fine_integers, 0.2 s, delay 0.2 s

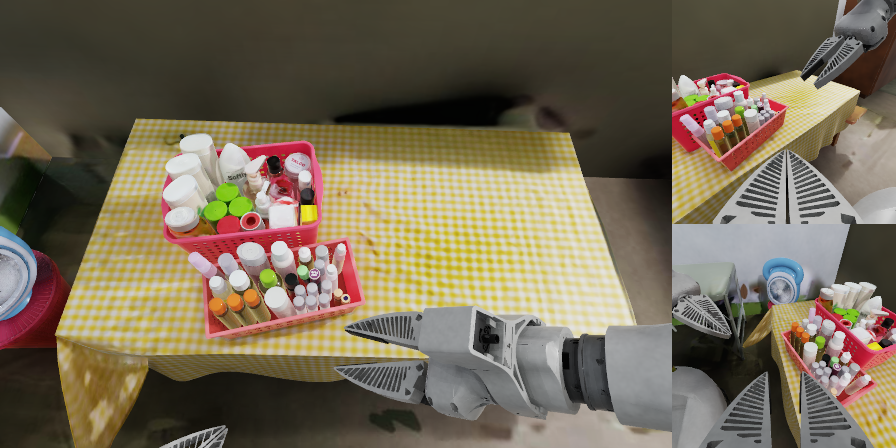R 526 -56 216, 21 74 -64, 96 -27 0, 40. L 436 113 176, 62 -58 -53, -68 -73 0, 0. Base. Camera 430 -40 716, 48 0 -88, -3 -100 -1
52636,-5579,21570,-19641,-14835,-9157,4011,43600,11260,17585,22975,-9086,12751,0,0,0,0

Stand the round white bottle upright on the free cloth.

52653,-5603,21560,-19658,-14827,-9160,4148,43594,11267,17561,23009,-9074,12740,0,1869,640,59
